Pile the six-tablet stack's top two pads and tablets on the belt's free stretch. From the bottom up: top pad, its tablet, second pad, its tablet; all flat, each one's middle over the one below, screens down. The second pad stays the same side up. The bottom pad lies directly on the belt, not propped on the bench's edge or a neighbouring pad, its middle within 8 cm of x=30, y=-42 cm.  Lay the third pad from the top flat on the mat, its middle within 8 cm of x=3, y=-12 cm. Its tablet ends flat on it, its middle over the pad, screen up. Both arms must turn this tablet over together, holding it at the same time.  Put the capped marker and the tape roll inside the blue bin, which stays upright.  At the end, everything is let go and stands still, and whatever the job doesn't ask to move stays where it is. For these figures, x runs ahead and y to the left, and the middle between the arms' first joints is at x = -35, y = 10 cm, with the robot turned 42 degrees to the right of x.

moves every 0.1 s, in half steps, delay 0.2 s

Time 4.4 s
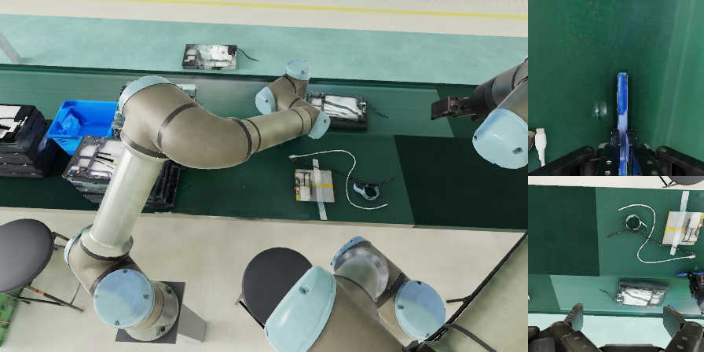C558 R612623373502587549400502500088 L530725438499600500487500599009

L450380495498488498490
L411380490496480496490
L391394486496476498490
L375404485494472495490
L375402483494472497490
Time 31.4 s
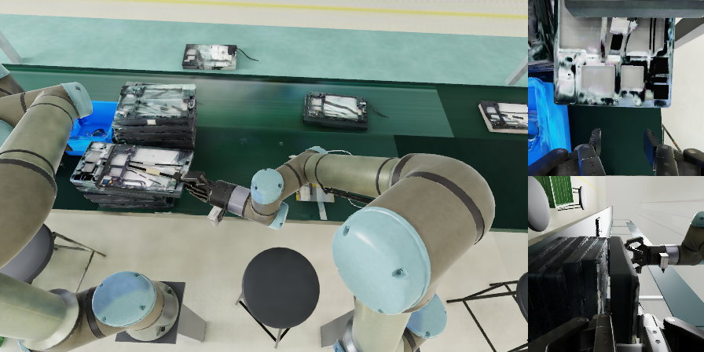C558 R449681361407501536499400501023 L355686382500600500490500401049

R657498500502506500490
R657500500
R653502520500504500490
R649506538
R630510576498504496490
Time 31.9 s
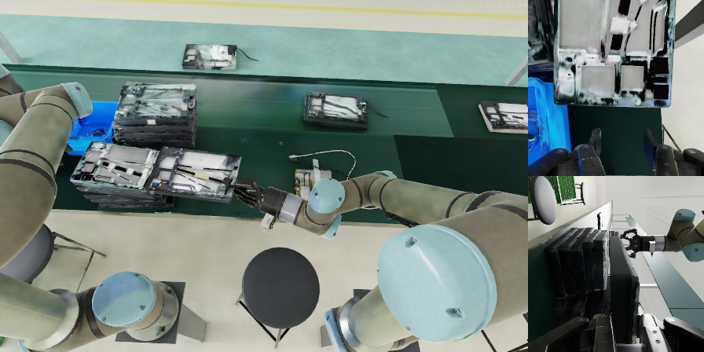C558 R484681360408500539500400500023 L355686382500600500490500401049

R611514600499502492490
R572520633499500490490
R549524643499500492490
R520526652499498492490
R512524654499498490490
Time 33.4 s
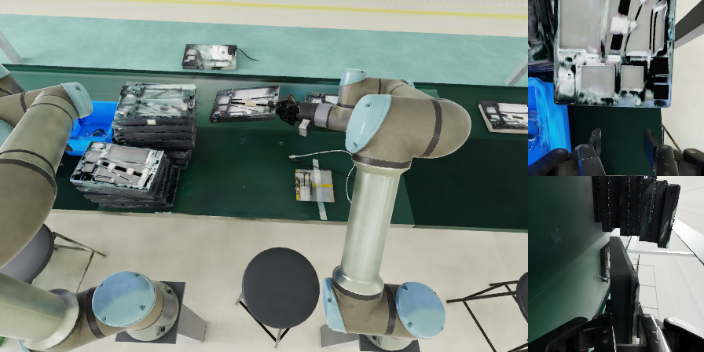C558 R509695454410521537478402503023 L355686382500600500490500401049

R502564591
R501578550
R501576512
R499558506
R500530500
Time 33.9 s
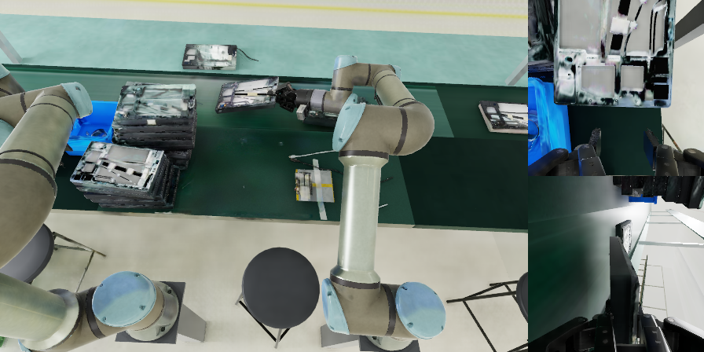C558 R510708474410525536475403503023 L355686382500600500490500401049

R500516500
R500502500500500500517
R500500500500500500517
R498512500493500489522
R498522502488502481514
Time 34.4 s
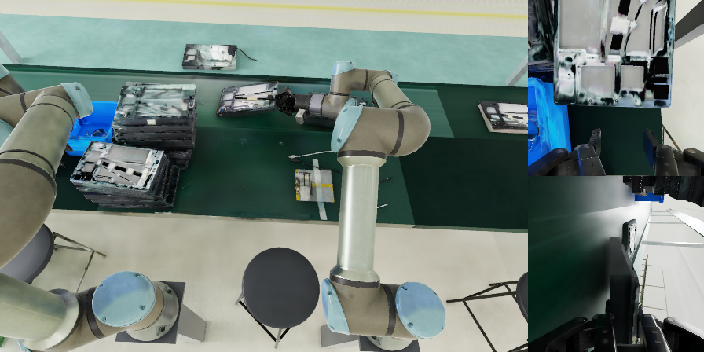C558 R510711474410525536474403503036 L355686382500600500490500401049

R498540502479502466512
R498550502473504461507
R504546498475504464511
R512538495480504472500
R523522488489502483500
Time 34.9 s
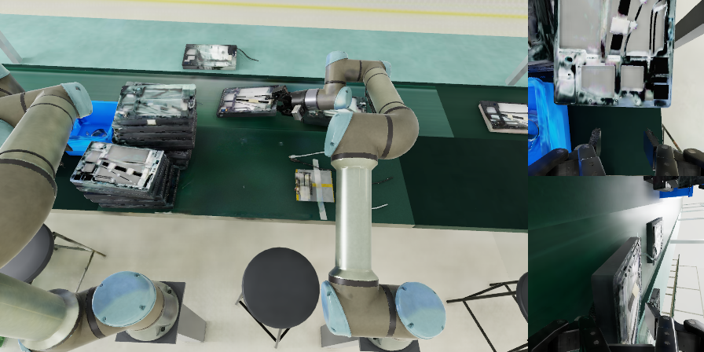C558 R509718474420550532453413518052 L355686382500600500490500401049

R529512487495500491500
R535506485498500496500
R539498489
R525500492
R512500495
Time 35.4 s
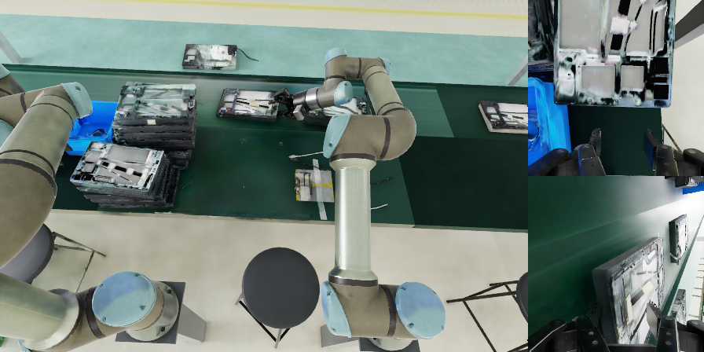C558 R516721471425558530446419522056 L355686382500600500490500401049

hold
hold
hold
hold
R513482487502500502500
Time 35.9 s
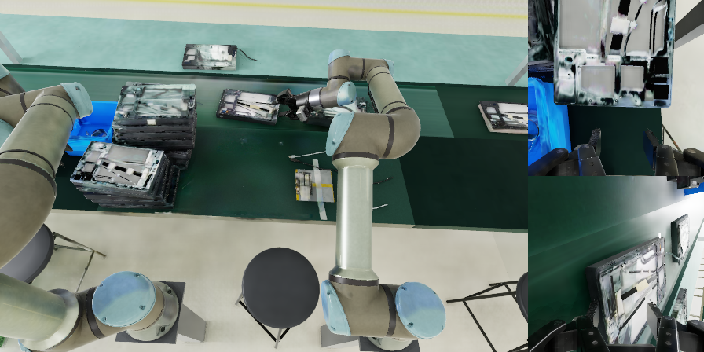C558 R517721471425558530446419522056 L355686382500600500490500401049

R527462470501500506500
R522424436510498523500
R508400414514498539500
R470406387516498540500
R445432377511500529500
R418462368508500519500
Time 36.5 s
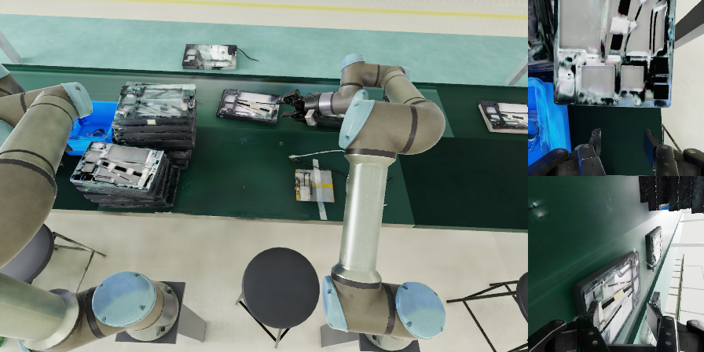C558 R519705456415540533463408515056 L355686382500600500490500401049

R410474367505500514500
R403480369505500512500
R405480369503502512500
R405480369505502512500
R405482371503500512500
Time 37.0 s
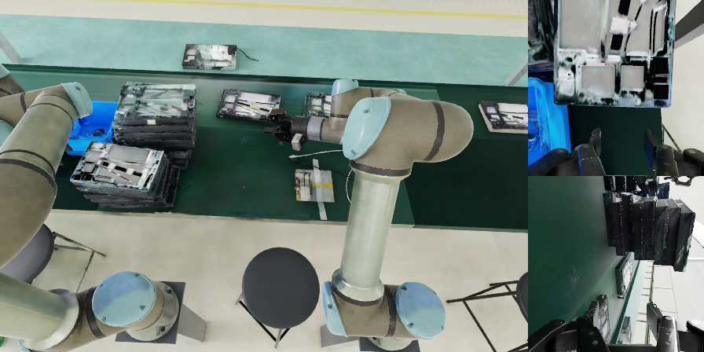C558 R497698423410526536476404510056 L355686382500600500490500401049

R403482371505500512500
R405482371503500512500
R405480369505502512495
R405480369505500511495
R401482371505500512494
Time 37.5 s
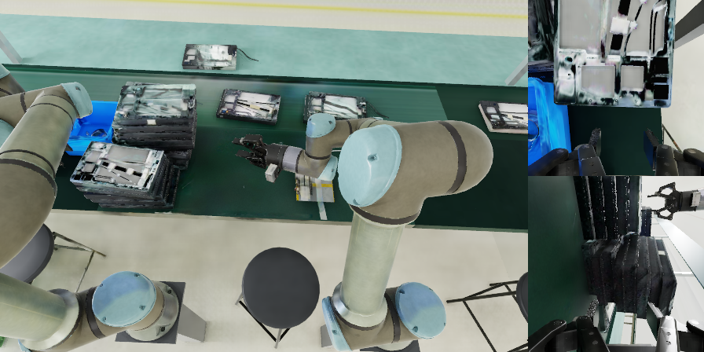C558 R477694396409517537484401506056 L355686382500600500490500401049

R397484374505500512500
R384490389503502512500
R372494404505500512500
R358506447503500510500
R353516483503500510500
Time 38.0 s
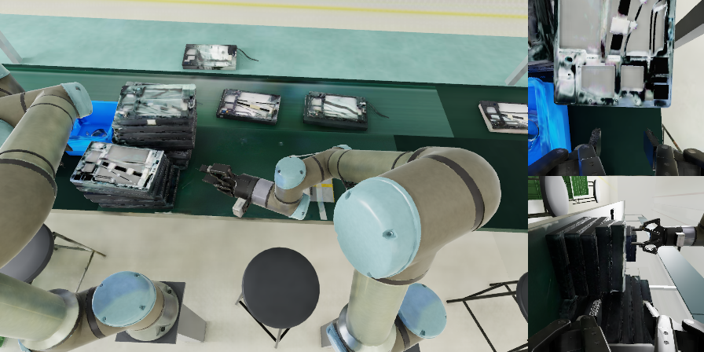C558 R452690369408507538494400502050 L355686382500600500490500401049

R378514515501500508500
R406510520501500506500
R454504516
R479506506
R500506500
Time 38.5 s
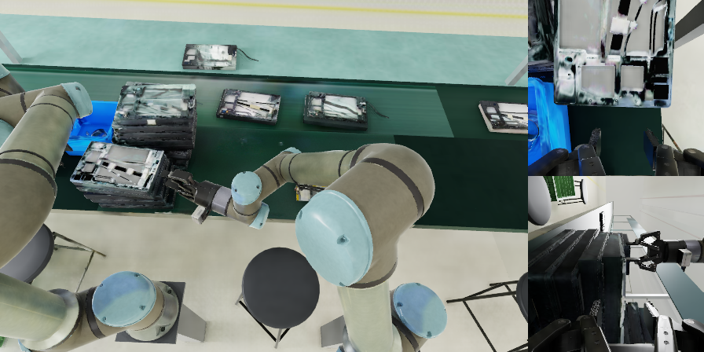C558 R427692370407500538500400500050 L355686382500600500490500401049

R500504500
R500504500
R500504500
R500504500
R500504500
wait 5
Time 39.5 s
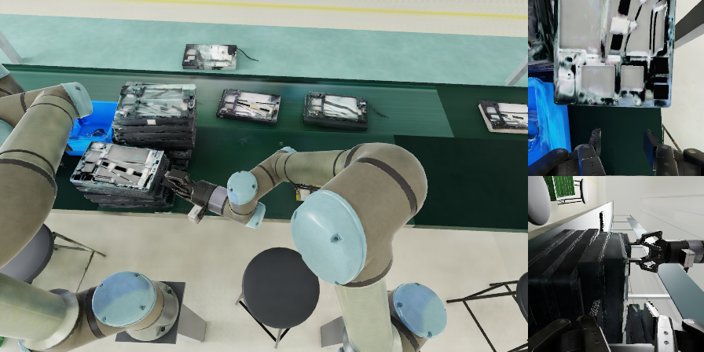C558 R427692370408501538500400500050 L355686382500600500490500401049

R485500507 L504522498
R473500512 L508544497500502500500
R475500510 L519560494500504500500
R490500503 L525558494500506500500
L535536495
L538516497
L542500500
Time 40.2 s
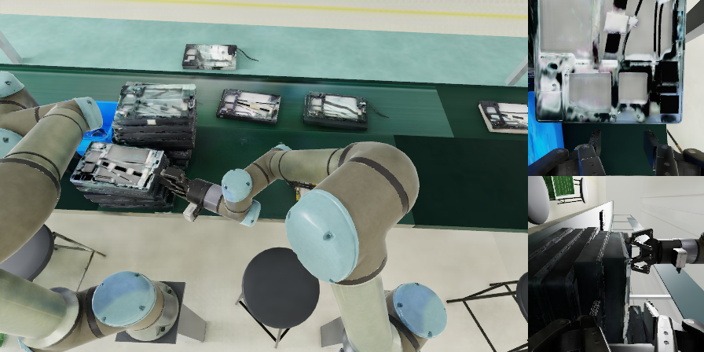C558 R424692371408501538500400500050 L359697381500600500487500401049

L542500500
L542498500
L542498498
L526498498
L512500499
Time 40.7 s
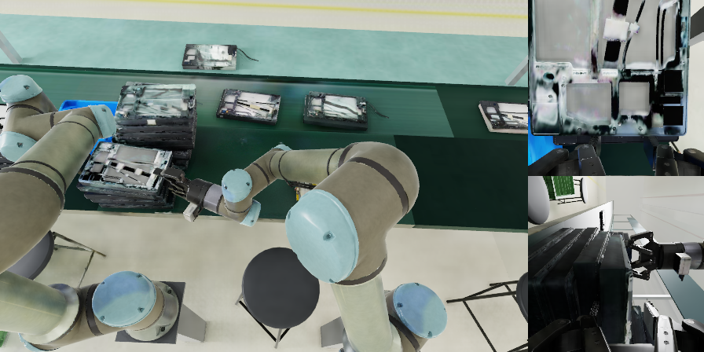C558 R424692371408501538500400500050 L369697380500600500487500401049

R502500498502500500460 L486496501
R502500498502500500460 L470492501500498500500
R504500498500500500460 L443486505500496500500
R502498498500500500467 L433484506
R502498498500500500470 L435484506500496500500
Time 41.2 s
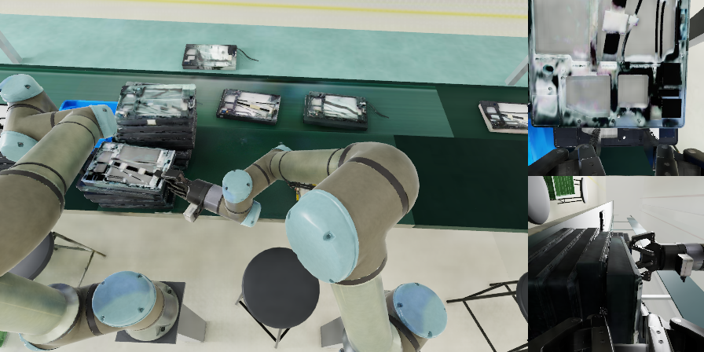C558 R424693371408500538500400500030 L365696381500600500488500401049

R502498500500500500470 L449488505
R502498500500500500471 L472492503
L488496501
hold
hold
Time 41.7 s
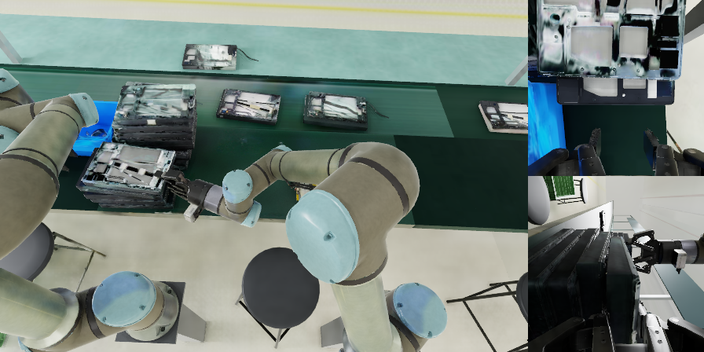C558 R424693371408501538500400500029 L355694381500600500490500401049

hold
R517484493
R531470487
R574474464
R605488449
R635498448
R642496459502502502490
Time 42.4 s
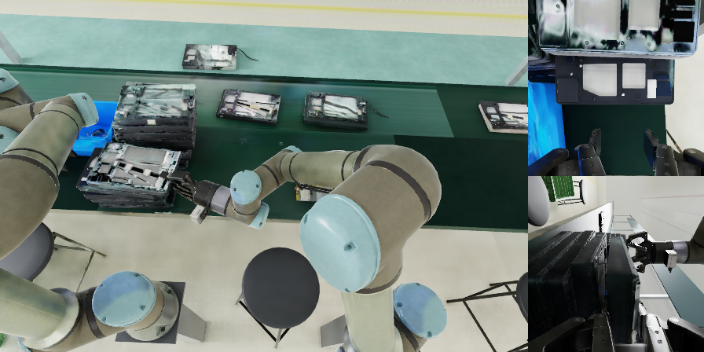C558 R436689365407501538499400501029 L355693381500600500490500401049

R651498478
R652498488
R652496502500502500490
R650496502
R649498518500504498490
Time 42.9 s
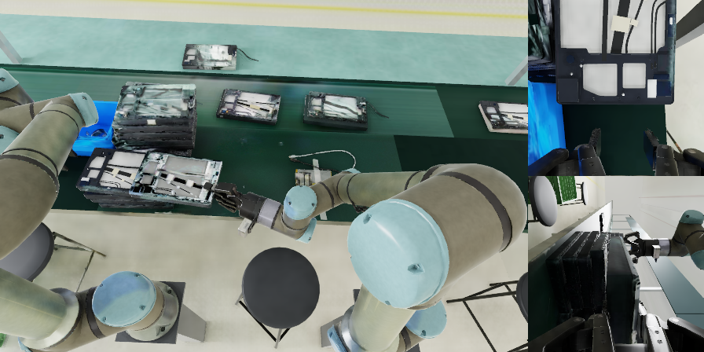C558 R470689359408500539500400500029 L355693381500600500490500401049

R648500531
R630504570500502496490
R614506593
R579508626499500494490
R556512638499498492490
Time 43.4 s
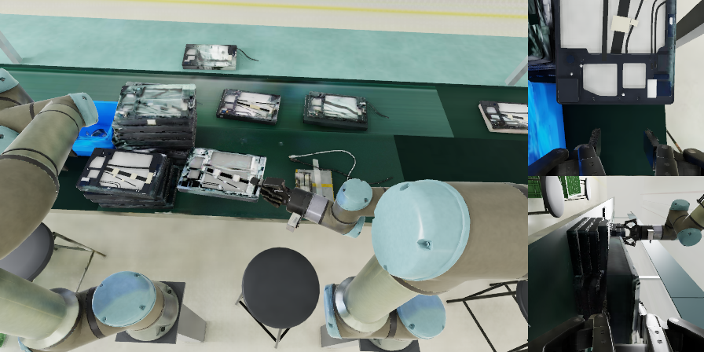C558 R501689370408502540498400500029 L355693381500600500490500401049

R524512653499498490490
R512512652499498492490
R504512653499498492490
R504514653499498492490
R502514651499498492490
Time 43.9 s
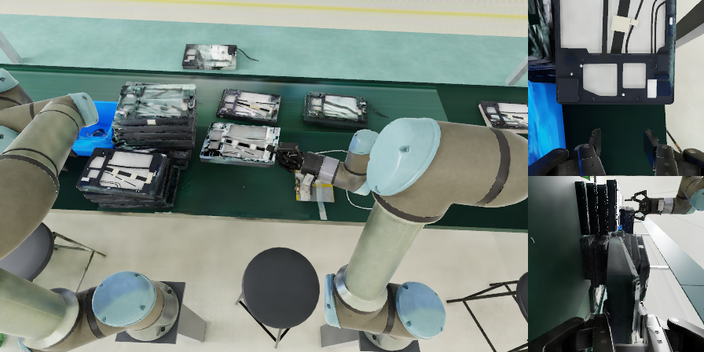C558 R509691403408508539492400501029 L355693381500600500490500401049

R500512651499498492490
R502514651499498492490
R502514653499498492490
R502516651499498492490
R500516651499496492490
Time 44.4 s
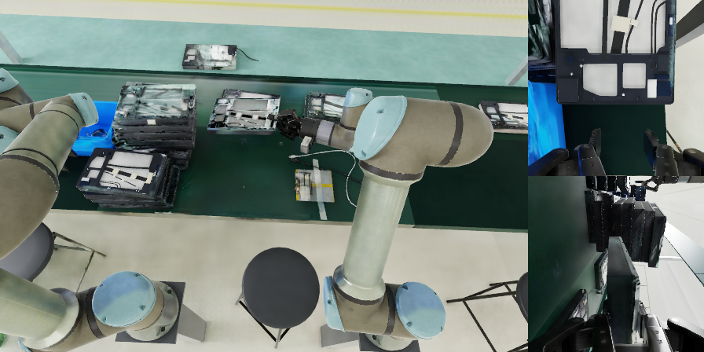C558 R510694441408515537485401502029 L355693381500600500490500401049

R501528639499498494490
R500536629
R501542597
R501538578
R499524538
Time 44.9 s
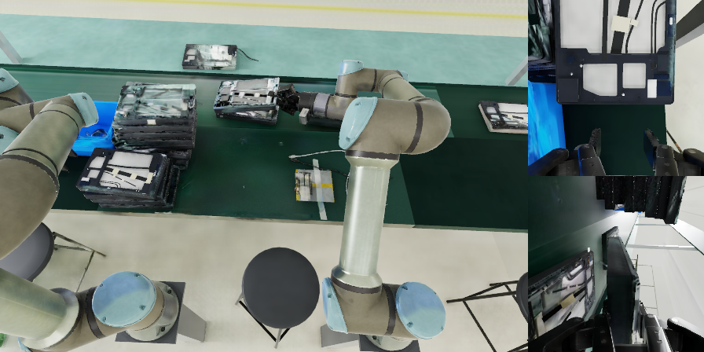C558 R510699469409518536481402502029 L355693381500600500490500401049

R499512516
R498504498
hold
hold
hold
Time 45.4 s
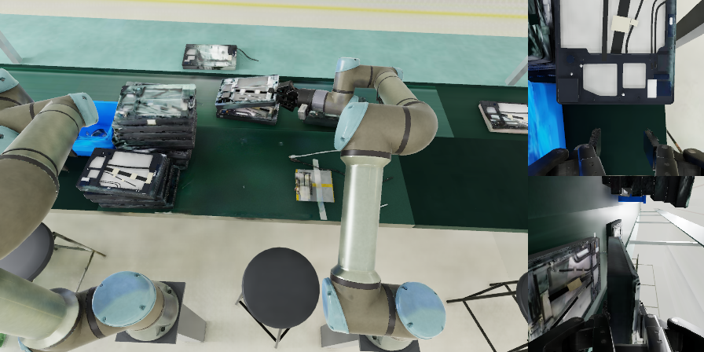C558 R510702474409518536481402503029 L355693381500600500490500401049

R500512500
R500526498
R500534498
R500532498
R500520500
R500510500
R500502500500500500514
R500500500500500500514
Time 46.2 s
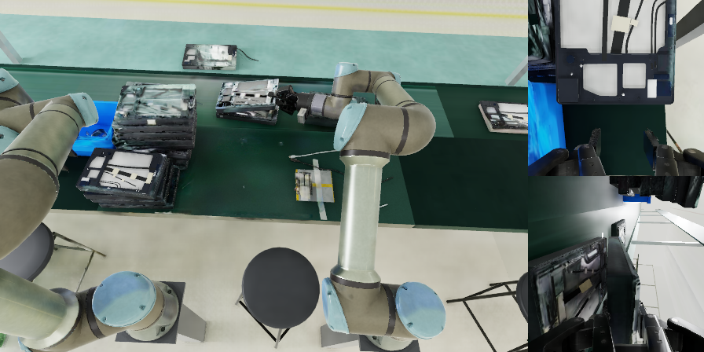C558 R510707473409518536481402502029 L355693381500600500490500401049

R498506500495500489519
R498514500490500481513
R498526502483502468513
R498534502477502464508
R506530497481502466511
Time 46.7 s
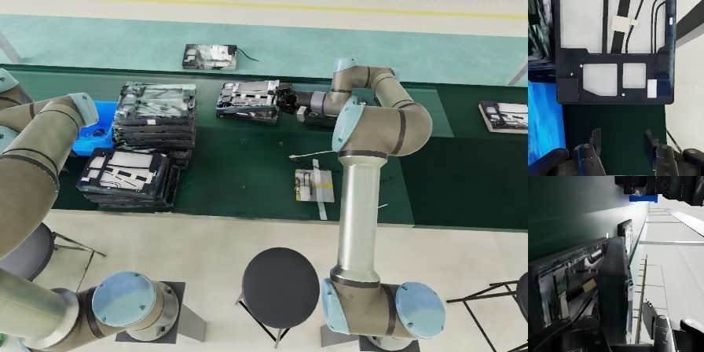C558 R510709474411529535472404508048 L355693381500600500490500401049

R515524493484500474500
R525514488493500487500
R529506489497500492500
R533506485
R533498489498500496500
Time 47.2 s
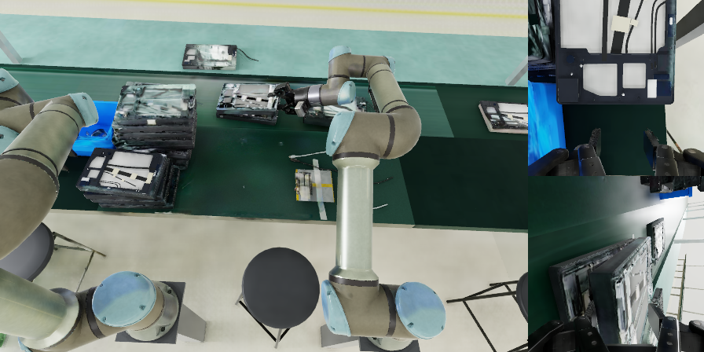C558 R513714472418548532455412518059 L355693381500600500490500401049

R521498492
R510498497
hold
hold
hold
